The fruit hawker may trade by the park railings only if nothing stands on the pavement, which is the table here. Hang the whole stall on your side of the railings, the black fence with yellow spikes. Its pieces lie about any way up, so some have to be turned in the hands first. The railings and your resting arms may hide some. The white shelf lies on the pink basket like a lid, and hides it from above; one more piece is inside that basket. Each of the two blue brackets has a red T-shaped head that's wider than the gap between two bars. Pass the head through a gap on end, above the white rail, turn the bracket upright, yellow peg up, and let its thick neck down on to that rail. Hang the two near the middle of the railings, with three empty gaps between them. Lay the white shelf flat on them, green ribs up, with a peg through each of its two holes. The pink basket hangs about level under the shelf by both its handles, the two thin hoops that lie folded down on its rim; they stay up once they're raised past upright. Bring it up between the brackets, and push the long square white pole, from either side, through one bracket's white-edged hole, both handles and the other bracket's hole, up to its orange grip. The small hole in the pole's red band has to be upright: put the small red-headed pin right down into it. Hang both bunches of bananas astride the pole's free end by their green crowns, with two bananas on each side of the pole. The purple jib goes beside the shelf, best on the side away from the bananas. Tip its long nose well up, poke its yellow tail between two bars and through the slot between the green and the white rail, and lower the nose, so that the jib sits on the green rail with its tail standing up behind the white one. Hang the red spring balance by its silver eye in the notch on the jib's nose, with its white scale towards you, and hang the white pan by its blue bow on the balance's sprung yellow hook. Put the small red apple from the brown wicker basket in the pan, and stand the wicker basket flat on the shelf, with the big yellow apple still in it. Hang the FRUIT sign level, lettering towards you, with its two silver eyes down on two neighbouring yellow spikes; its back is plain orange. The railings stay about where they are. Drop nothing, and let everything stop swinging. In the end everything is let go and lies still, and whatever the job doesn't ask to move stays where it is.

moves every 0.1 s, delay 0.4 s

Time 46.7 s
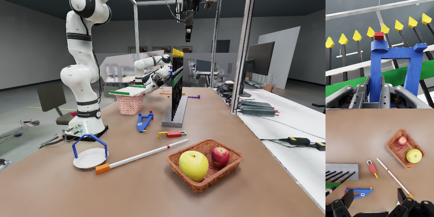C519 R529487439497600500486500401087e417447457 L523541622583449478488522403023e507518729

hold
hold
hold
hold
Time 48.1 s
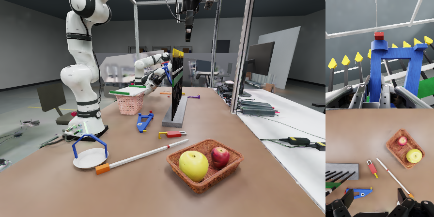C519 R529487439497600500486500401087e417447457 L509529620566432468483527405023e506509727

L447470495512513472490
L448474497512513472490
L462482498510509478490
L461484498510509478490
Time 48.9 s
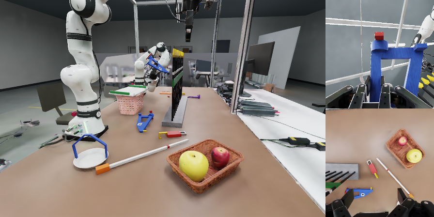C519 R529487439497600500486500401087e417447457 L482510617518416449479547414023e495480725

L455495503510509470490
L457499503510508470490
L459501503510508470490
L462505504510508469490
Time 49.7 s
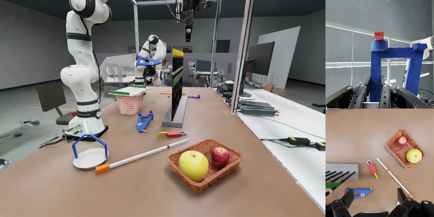C519 R529487439497600500486500401087e417447457 L458504619470423444489561421023e477460722

L482516503506506469490
L486518503505506468490
L489520503504506468490
L494521503504506468490
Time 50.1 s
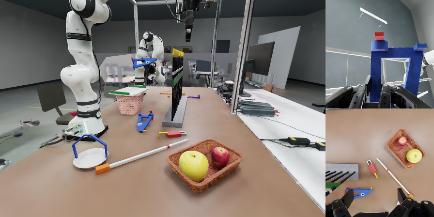C519 R529487439497600500486500401087e417447457 L448505622446436446499565424023e464451719

L497521503503506468490
L502521502502505470490
L505519501502504472490
L506517500501503476490
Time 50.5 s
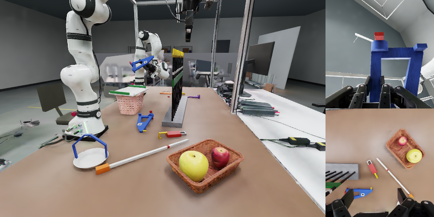C519 R529487439497600500486500401087e417447457 L443510625426455450510566425023e454447715

L507512498501501483490
L508511497501500484490
L509512497500500484490
L510513497500501483490
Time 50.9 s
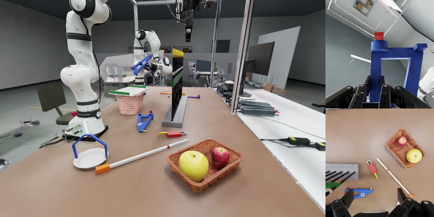C519 R529487439497600500486500401087e417447457 L441515628413476457520562424023e446445712

L511512497500501483490
L510509496500500486490
L509506494500499490490
L508505494500498493490
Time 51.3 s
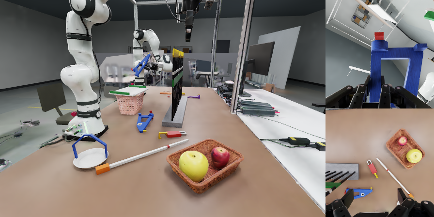C519 R529487439497600500486500401087e417447457 L442518629409489461526559423023e441444710

L507504494500497495490
L508504494500497495490
L508504494500497495490
L507502494500497496490
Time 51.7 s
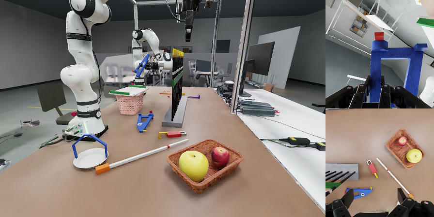C519 R529487439497600500486500401087e417447457 L442519630407496463528557422023e439444709

L505501495500498497490
L502500497
L501499497
L500499498
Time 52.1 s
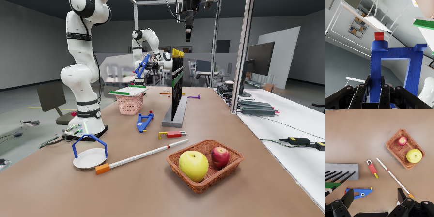C519 R529487439497600500486500401087e417447457 L443520629407498462530556423023e439443709

L500498498
L500498498
L500498498
hold
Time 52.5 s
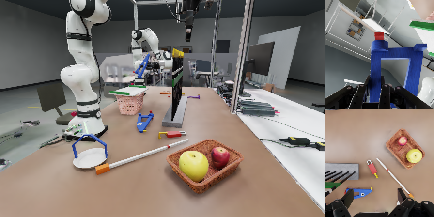C519 R529487439497600500486500401087e417447457 L444520629408501462532555423023e437443708

hold
hold
L503506503500503494490
L507511505499506486490
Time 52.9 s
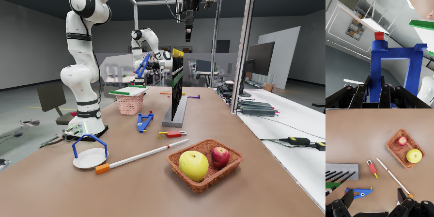C519 R529487439497600500486500401087e417447457 L444520628408501461533555423023e437443708

L512516507499509478490
L516518508499511473490
L520518508499512471490
L521518508499513470490
L523517508499513470490
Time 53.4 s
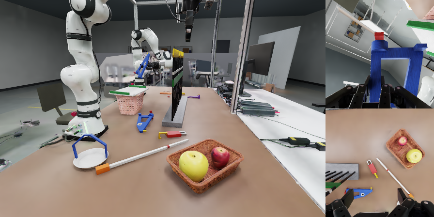C519 R529487439497600500486500401087e417447457 L446522628407507463535551422023e436443708

L525516507499513471490
L528515506499513471490
L530514506499514471490
L532511504499514471490
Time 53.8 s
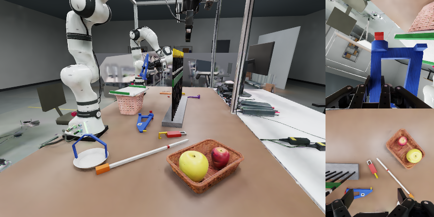C519 R529487439497600500486500401087e417447457 L450526629409527470539541418023e432443706

L533509503498514471490
L535507502498514471490
L536506502498514471490
L537503502498514471490
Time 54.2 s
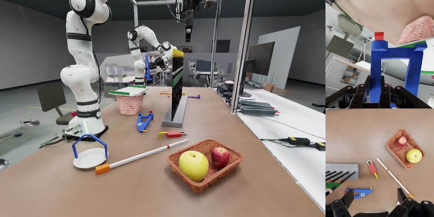C519 R529487439497600500486500401087e417447457 L457530630416550479540529413023e426444703

L538501501498514471490
L539499500499514471490
L540497499499514471490
L540495498499515471490
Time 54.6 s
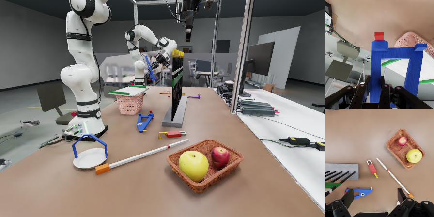C519 R529487439497600500486500401087e417447457 L467532629432572487535515407023e420445701

L540492498499515471490
L540490497499515472490
L540488497499514472490e474506500
L539485496499514472490
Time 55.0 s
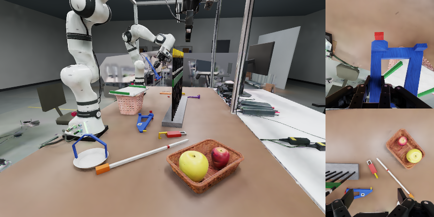C519 R529487439497600500486500401087e417447457 L477532628452587492526505403023e412446699

L538483496499514472490
L537481496499515472490
L537479497499514472490
L536479499499514472490
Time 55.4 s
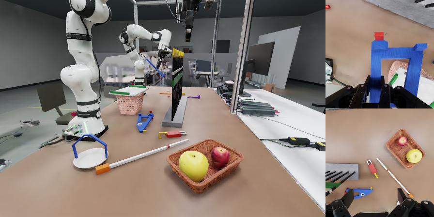C519 R529487439497600500486500401087e417447457 L486531625475597495513498401023e405448697

L535479500499514472490
L532477500500514472490
L530475500500513472490
L529473500500513472490
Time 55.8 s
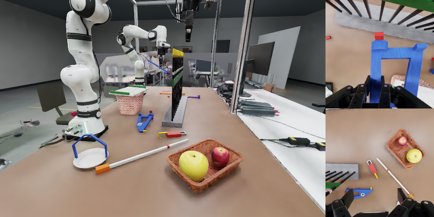C519 R529487439497600500486500401087e417447457 L495525621500600494498494400023e397451697

L528472500500513472490
L521479504501509479490
L514486507501506486490
L510491508501503492490
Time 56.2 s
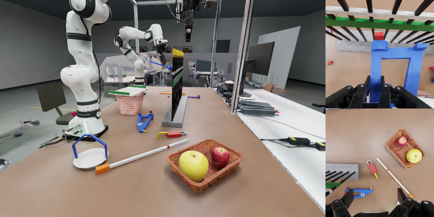C519 R529487439497600500486500401087e417447457 L501520618521597491485494401023e390455696

L509493507501502495490
L508494506500501497490
L508494505
L506495504
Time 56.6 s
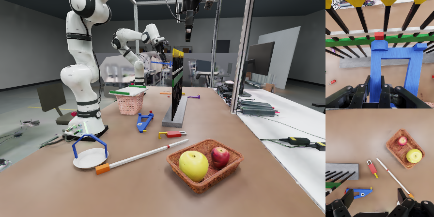C519 R529487439497600500486500401087e417447457 L506516617538592489475499403023e383458697

L503498501
hold
L499502498
L500502498
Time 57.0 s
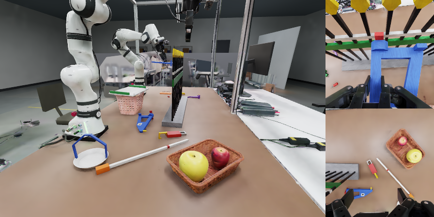C519 R529487439497600500486500401087e417447457 L508514619541591489475500403023e382459697

hold
hold
hold
hold
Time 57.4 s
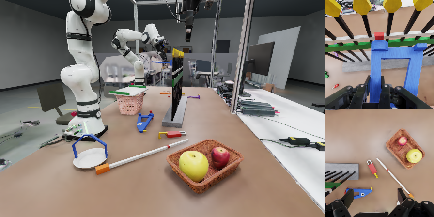C519 R529487439497600500486500401087e417447457 L508514619541591489474500403023e383458698

hold
hold
hold
L506497497501499498490
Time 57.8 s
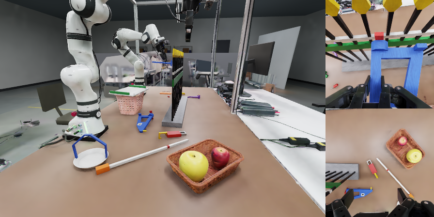C519 R529487439497600500486500401087e417447457 L508515619540591488474499403023e383458698

L512496495501498496490
L520497494501498496490
L524499492500498498490
L521500493
L520500493
L517500493
L513500493
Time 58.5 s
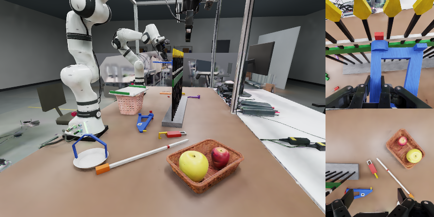C519 R529487439497600500486500401087e417447457 L511514618544589489474501403023e384457697

L512500493
L512500493
L512500494
L512500494501501500490
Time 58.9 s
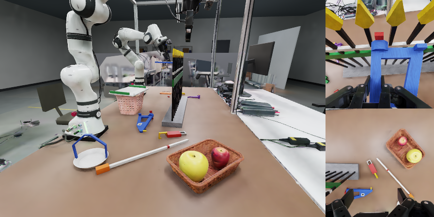C519 R529487439497600500486500401087e417447457 L516514618544589489475500403023e388456695

L513500494
L512500494
L510500495
L507500495
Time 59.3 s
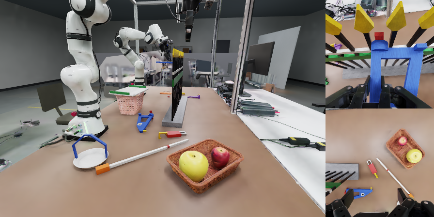C519 R529487439497600500486500401087e417447457 L518514617544589489475500403023e390455694

L505500496
L504500496
L504500497
L503500499
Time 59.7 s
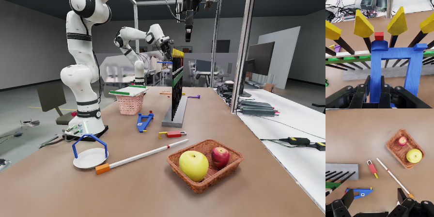C519 R529487439497600500486500401087e417447457 L520514617543589489475500403023e392454694

hold
hold
hold
hold
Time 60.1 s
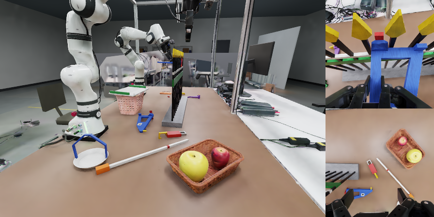C519 R529487439497600500486500401087e417447457 L521514616544589489474501403023e393454693

hold
L499499501506500499490
L499499501513501497490
L498498502519501496490
L498496503522500496490
L498495503522499495490
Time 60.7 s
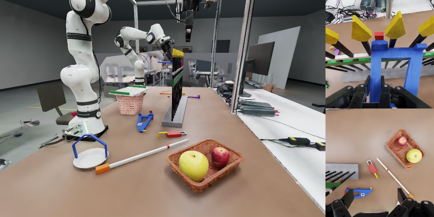C519 R529487439497600500486500401087e417447457 L522514616544589490474501403023e393454692

L497495502522498494490
L497495502522498494490
L497495501523497494490
L497495501523497494490
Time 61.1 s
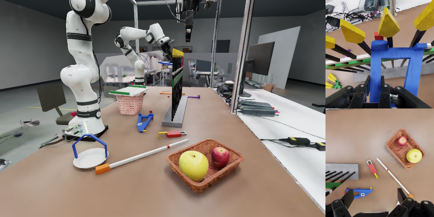C519 R529487439497600500486500401087e417447457 L522514616547588506471522407023e395456687

L497495500523497493490
L498494500523497493490
L498494500523498493490
L499493500524498492490
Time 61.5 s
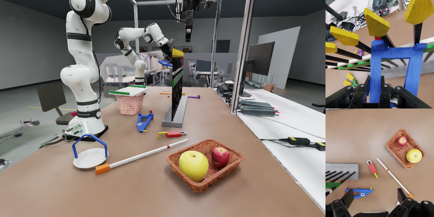C519 R529487439497600500486500401087e417447457 L522513617550583525471543415023e396460680

L499493501524499493490
L499493501525499493490
L500494501525499493490
L500493501526499493490
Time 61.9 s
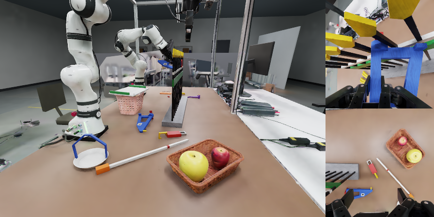C519 R529487439497600500486500401087e417447457 L521513616554573542475562426023e397466672

L500493500526499493490
L500493500526499492490
L500492500526499492490
L499492500526499492490
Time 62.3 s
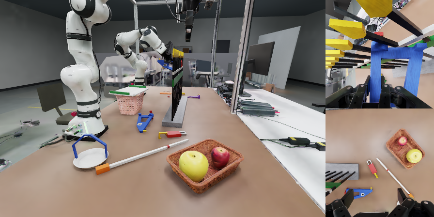C519 R529487439497600500486500401087e417447457 L521514616557559557477578441023e398473665

L499492499526498493490
L498492499526498493490
L499491499526498492490
L498491499526499492490
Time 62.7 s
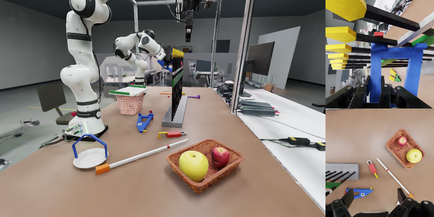C519 R529487439497600500486500401087e417447457 L521514616560544567481589459023e398480659

L497491498526499492490
L496493498523498493490
L496494499519498493490
L497496500513498494490
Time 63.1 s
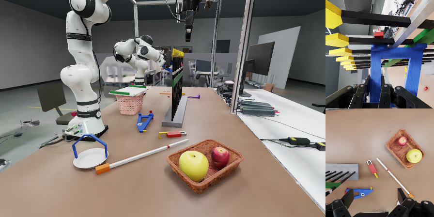C519 R529487439497600500486500401087e417447457 L522514615562522575486598483023e398490653

L497497501507498495490
L497499502503498495490
L497501503501498495490
L497503503499498494490
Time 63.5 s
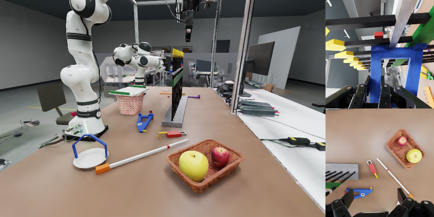C519 R529487439497600500486500401087e417447457 L521515614563505577491600501023e397497650

L497505503498498493490
L497504503498498493490
L498503503498498495490
L498502503499498496490
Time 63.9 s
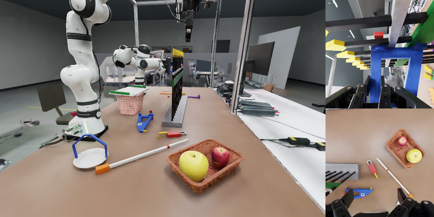C519 R529487439497600500486500401087e417447457 L521516614563502577494600503023e397500649

L498502503499499497490
L498501503499499498490
L498501503
L498501503
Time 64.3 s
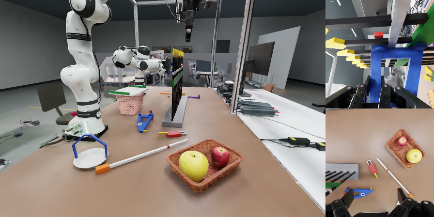C519 R529487439497600500486500401087e417447457 L521516614563500578497600503023e397502649

L499501503
L499501503
L499500503
L499500503
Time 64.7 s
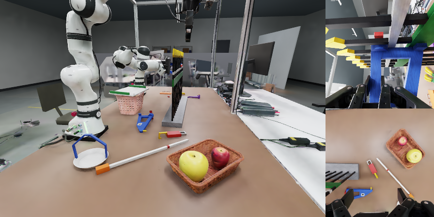C519 R529487439497600500486500401087e417447457 L521517614563499578499600502023e397502649

L499500502
L499500502
L499500502
hold
